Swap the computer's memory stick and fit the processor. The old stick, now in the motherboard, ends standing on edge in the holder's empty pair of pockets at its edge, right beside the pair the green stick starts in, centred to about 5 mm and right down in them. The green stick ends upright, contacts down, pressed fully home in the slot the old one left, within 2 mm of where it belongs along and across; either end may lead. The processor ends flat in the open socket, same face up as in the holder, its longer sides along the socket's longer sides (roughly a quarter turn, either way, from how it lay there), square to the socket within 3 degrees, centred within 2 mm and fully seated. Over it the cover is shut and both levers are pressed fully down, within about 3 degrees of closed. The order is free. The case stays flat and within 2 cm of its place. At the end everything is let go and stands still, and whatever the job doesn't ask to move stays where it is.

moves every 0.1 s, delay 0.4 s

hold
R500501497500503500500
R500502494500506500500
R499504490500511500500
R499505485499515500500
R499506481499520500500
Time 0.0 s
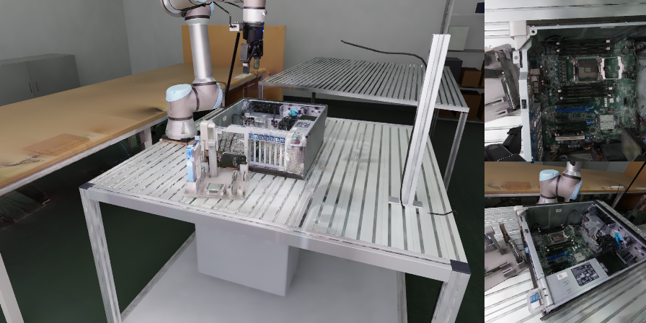C524 R510558574496600504542498591090

R498508477499524501500
R497510473499528501500
R496511470499532501500
R495512466499536501500
R494514463498539501500
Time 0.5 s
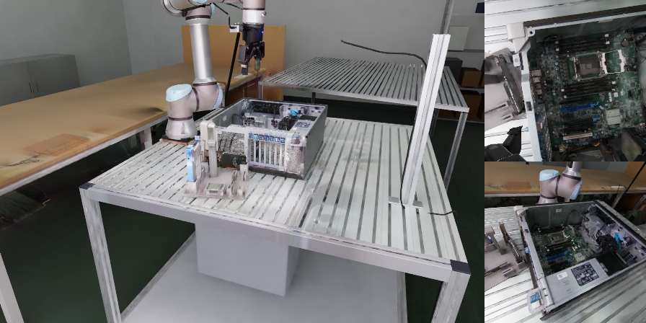C524 R510559571497600504552499585090

R492515460498542501500
R491516458498545501500
R489517456498547501500
R488518454498549501500
R486520453498551501500
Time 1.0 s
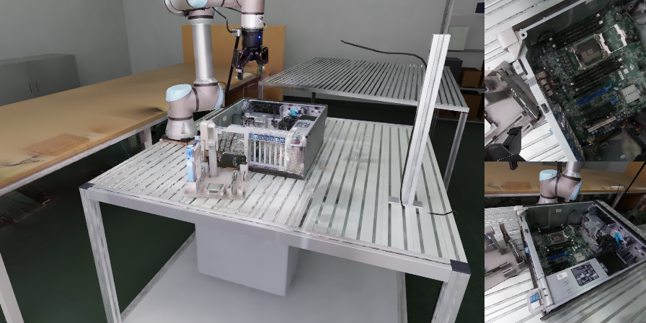C524 R509563562497600504578500563090

R484521451498552501500
R483522451498553501500
R481522451499554501500
R479523451499554501500
R478523451499555500500
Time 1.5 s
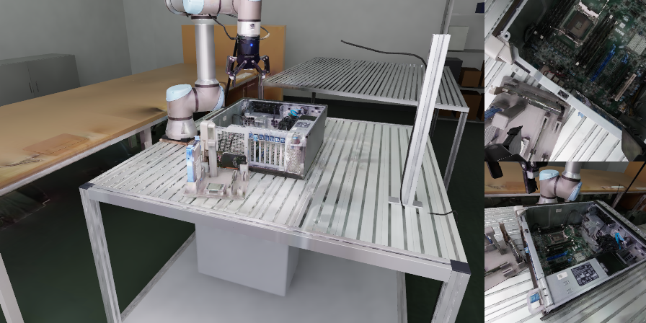C524 R505568549497600503598502519090

R477523452498555500500
R476523453498554500500
R475523454498553500500
R474524456499552501500
R473523458499550500500
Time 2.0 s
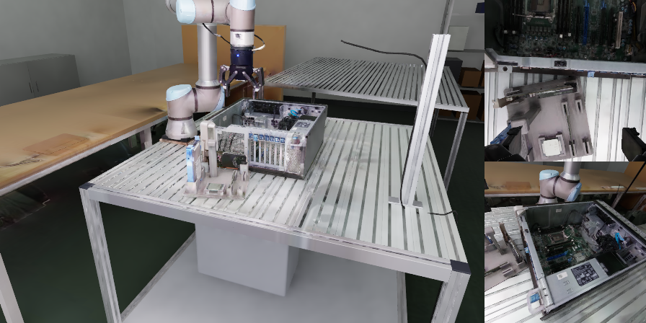C524 R499575535498600503593503463090

R473523460499548500500
R473522462499546500500
R474521465499544500500
R475520467499541500500
R476518470499538500500
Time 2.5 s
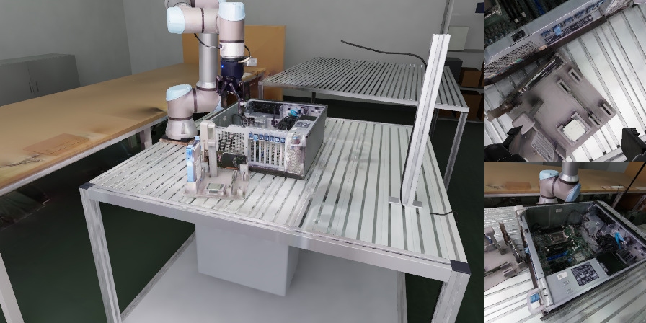C524 R493582523499600502564502423090

R478517473499535500500
R480515476499531500500
R482513479499527500500
R485511483499522500500
R488509486499518500500
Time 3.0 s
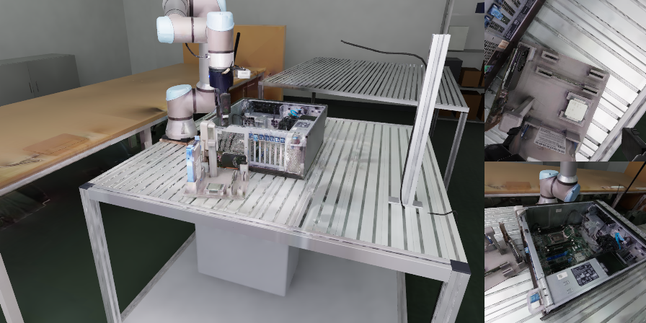C524 R484589512500600501519501402090

R491506490500513500500
R494504493500508500500
R496503496500505500500
R498501497
R499501498
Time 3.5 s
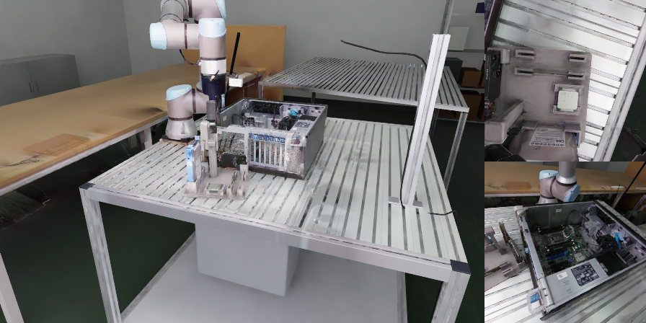C524 R479592506500600500492500400090

hold
hold
hold
hold
hold
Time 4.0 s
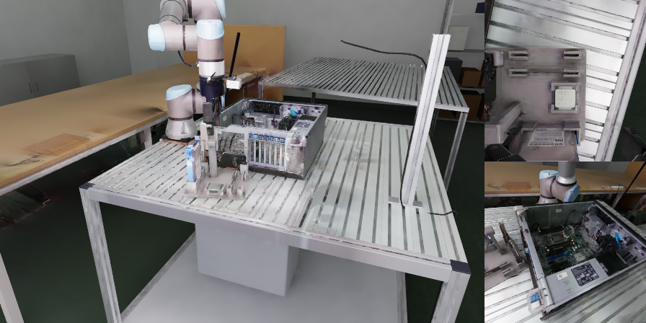C524 R478593505500600500487501401090

hold
R500509499
R500533497
R500566496
R500598498
R499617503
R499618509
R499598512
R499568512
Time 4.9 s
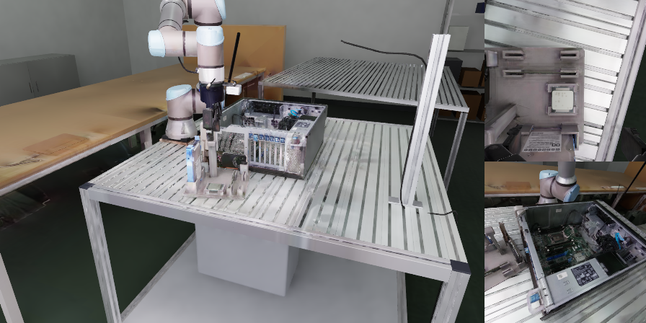C524 R478600504500600500486500401090

R500541509
R500522507
R500511504
R500506503
R501503502
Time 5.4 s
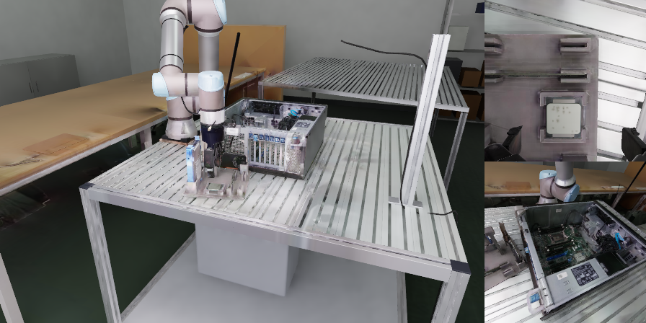C524 R478630505500600500486500401090

R501502502
hold
hold
hold
hold
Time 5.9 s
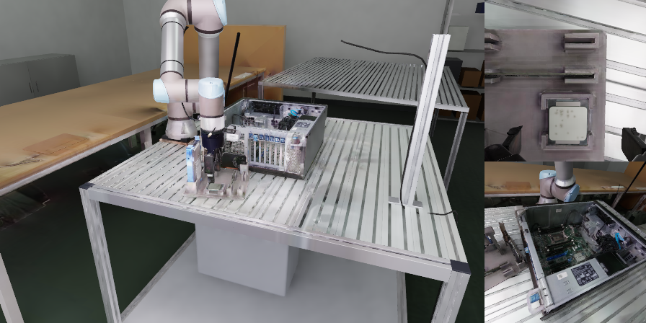C524 R478634506500600500486500401090

hold
R499506500
R499520501
R499527501
R499524501
R499517501
R499510501
R500505500
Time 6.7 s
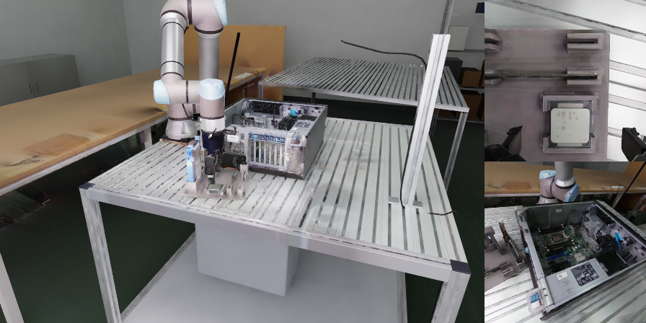C524 R478635506500600500487500401090

R500502500
hold
hold
hold
hold
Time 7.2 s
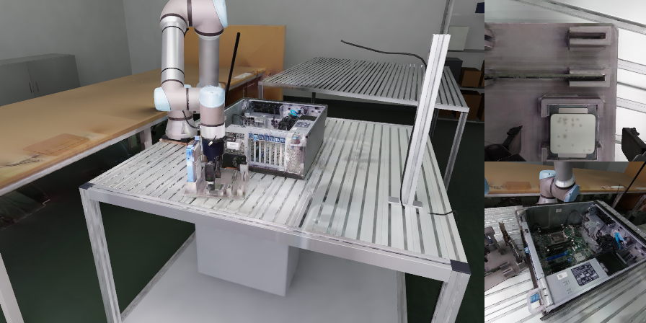C524 R478641507500600500487500401090

hold
hold
R500498499
R500498499
hold
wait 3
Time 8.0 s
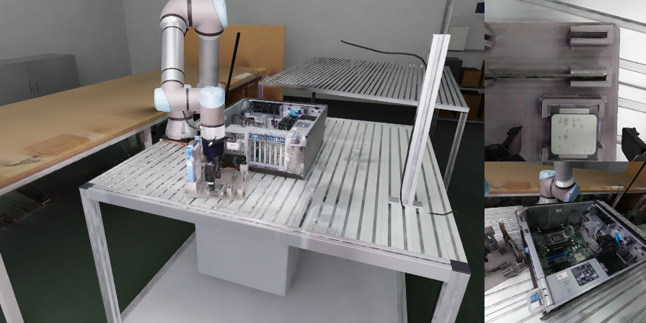C524 R478642507500600501487501401090

hold
R500501500500500500460
R500501500500500500460
R500501500500500500460
hold
R500501500500500500460
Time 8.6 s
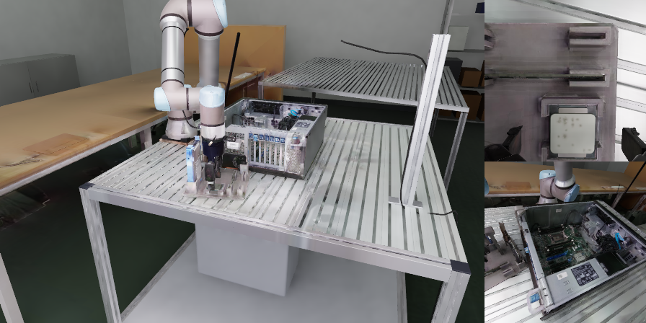C524 R478641507500600500487500401090

R500501501500500500460
R500501501500500500460
R500501501501500500460
R500501501501500500460
R500501501501500500460
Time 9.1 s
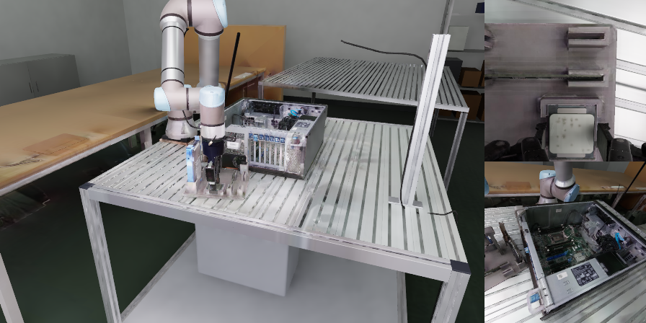C524 R478641507500600500487500401050

R500501501501500500460
hold
hold
hold
hold
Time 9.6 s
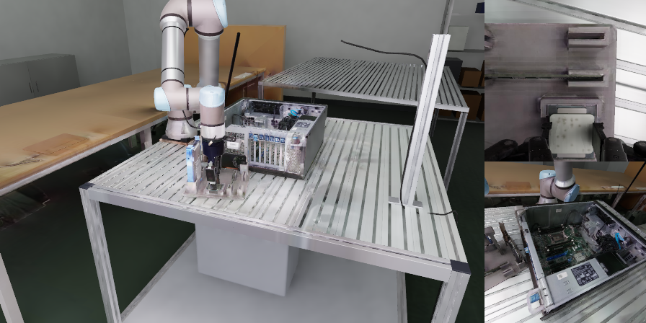C524 R478641507500600500487500401040

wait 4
R500498501
R500495501
R500486501
R500477500
R500457499
R500440498
R500427501
R501419504
R504419515499509500490
R507420525499517500490
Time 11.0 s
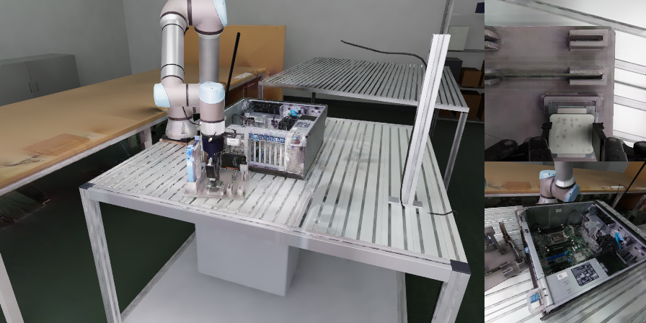C524 R478638507500600501487501401040

R511428540499525500490
R514435551499530500490
R516442559500532500490
R517447566500533500490
R517450568500534500490
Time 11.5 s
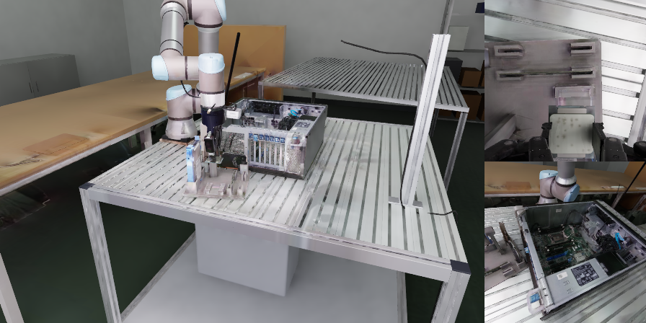C524 R478614510500600501481501402040

R518451570500534500490
R518452570500534500490
R518453571500534500490
R518453571500534500490
R518453571500535500490
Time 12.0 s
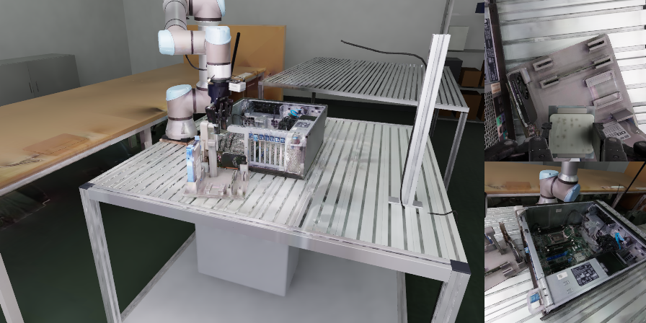C524 R483597527500600500450501414040

R517453571500535500490
R517453571500535500490
R513464554500526500490
R509474537500518500490
R505484521500510500490
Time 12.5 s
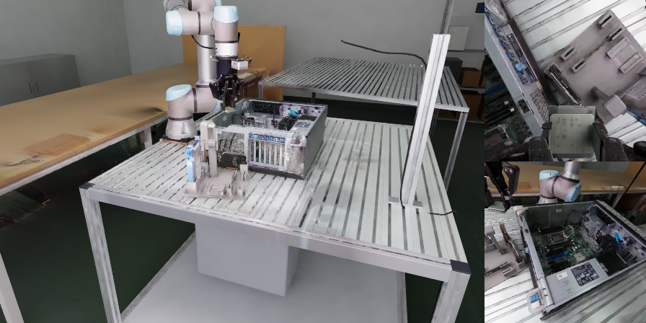C524 R489582548501600500422501437040

R503491511500505500490
R502495505
R501497503
R501498501
hold
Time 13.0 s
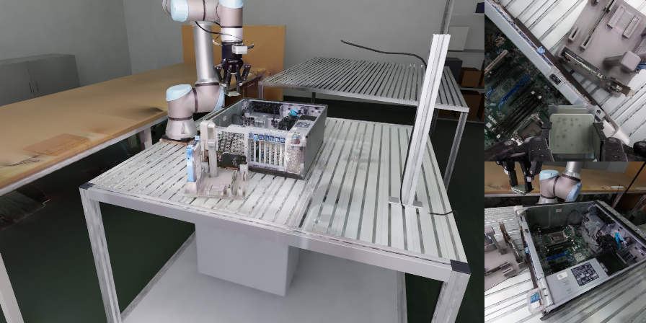C524 R493573563500600501409501458040

hold
hold
hold
hold
R501503500
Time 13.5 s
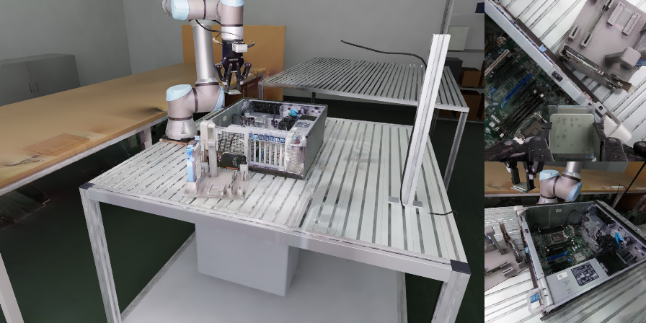C524 R493572564500600500408501460040

R504512502500504500490
R508525505500508500490
R513543510500514500490
R517558516500519500490
R520572523500524500490
R522583531500528500490
R521591539501531500490
R518595547501533500490
R514595554501534500490
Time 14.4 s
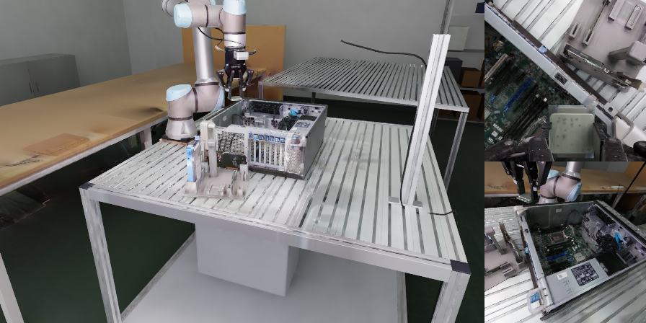C524 R495578565501600500406501467040

R510592559501534500490
R505586561500533501490
R500577560500530501490
R496566555500527501490
R494553547500522501490
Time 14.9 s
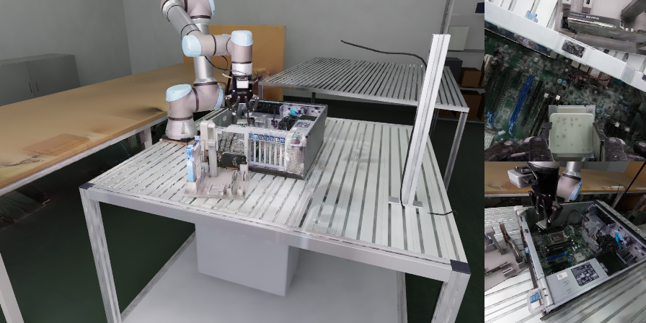C524 R502607576501600500400501500040

R494539536501516500490
R495525524501511500490
R497515515501506500490
R498508509500503500490
R499505505
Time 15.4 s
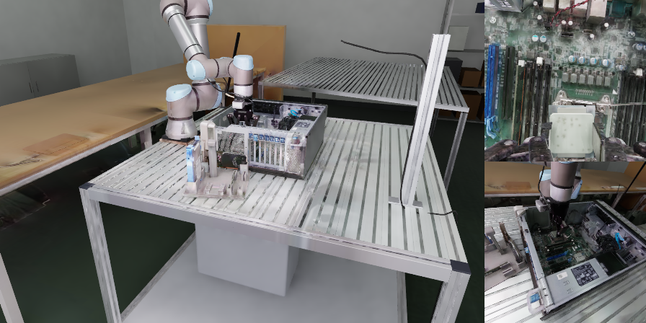C524 R503628593500600499405501530040

R499503503
R499502502
R499502501
hold
hold
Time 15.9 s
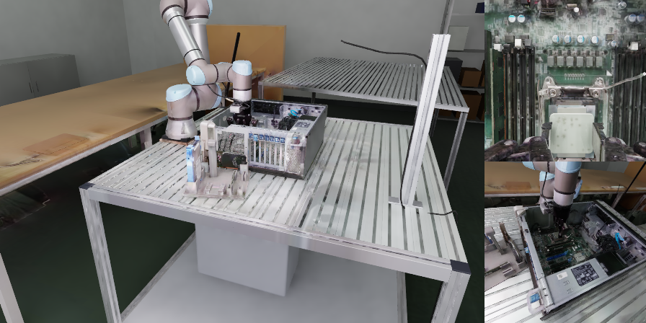C524 R502633597501600500407501536040

hold
hold
hold
R500501500
R499503500
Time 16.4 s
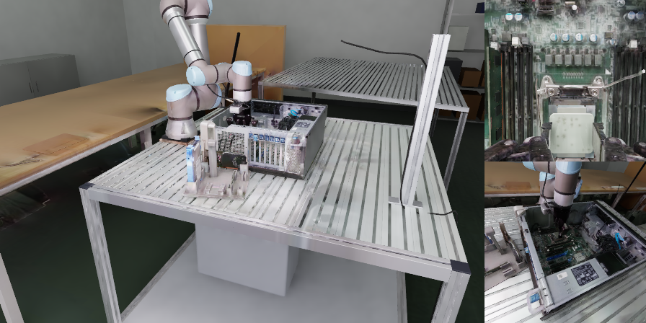C524 R502634598500600499407501536040

R499504500
R499505500
R499505499
R499505499
R499505499
R499505500
R499505500
R499504500
R499504500
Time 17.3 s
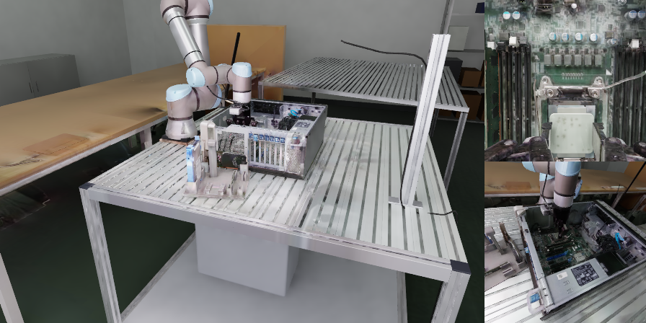C524 R502635598500600499407501536040

R499504499500501500490
R500504499
R500504499
R500504500
R500503500
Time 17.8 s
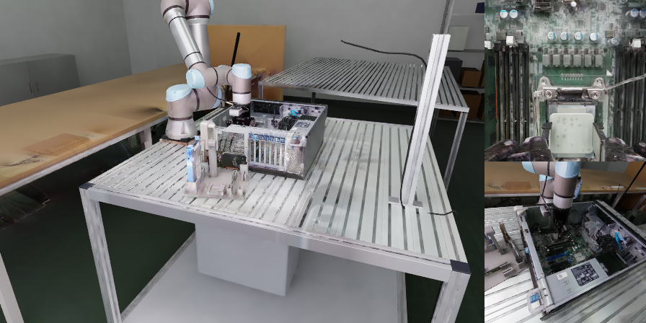C524 R502636598500600499407501536040

R500503500
R500503500
R500502500
hold
hold
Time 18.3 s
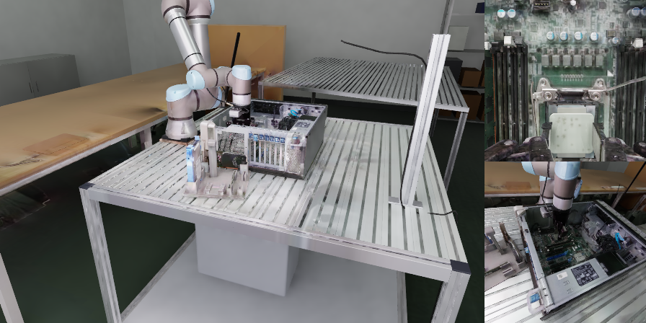C524 R502638598500600499407501537040

hold
R499500500501500500514
R499500500501500500508
R499500501501500500508
R500500501500500500508
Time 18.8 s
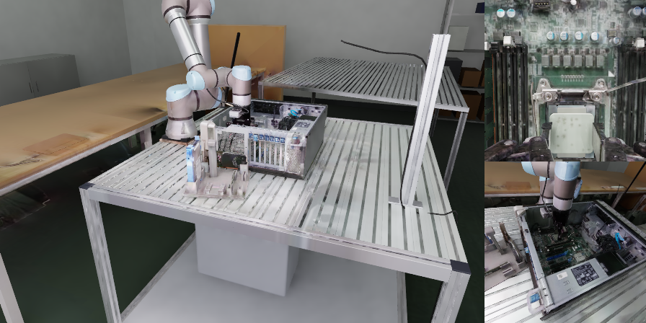C524 R502638597500600499407501537040

R500500500500500500507
hold
hold
hold
hold
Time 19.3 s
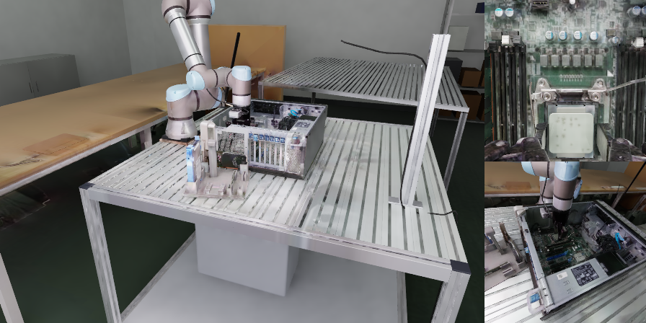C524 R501638598500600500407500537049

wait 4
R500496500
R500492500
R503479509
R507467517
R512461530500500500460
R516459540500500500460
R519459547500500500460
R520460551
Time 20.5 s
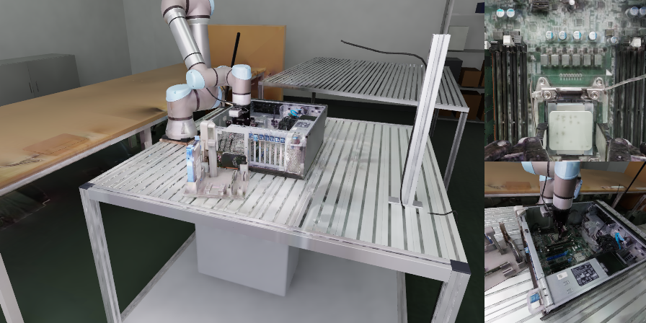C524 R502636598500600500407500537048

R521460554500500500465
R521460555500500500481
R516469542500500500492
R511479529500500500492
R506487516
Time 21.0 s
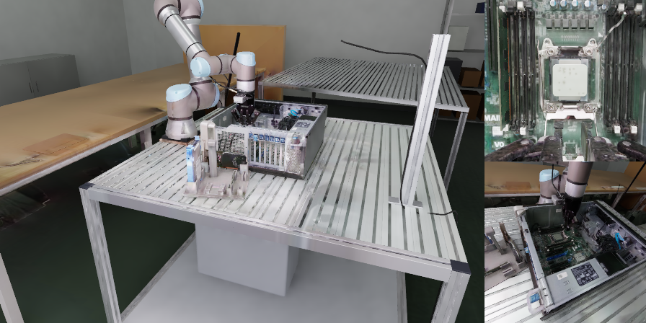C524 R507625610500600500407500537014

R503493508
R502496503
R501498501
hold
hold
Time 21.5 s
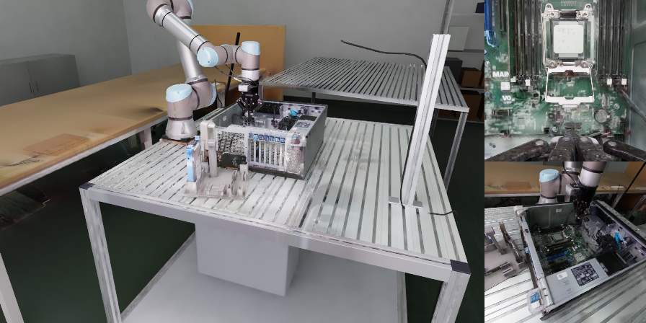C524 R511617621500600500407500537000

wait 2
R500506500
R500512500
R500518500
R499523501
R499525502
R499524502
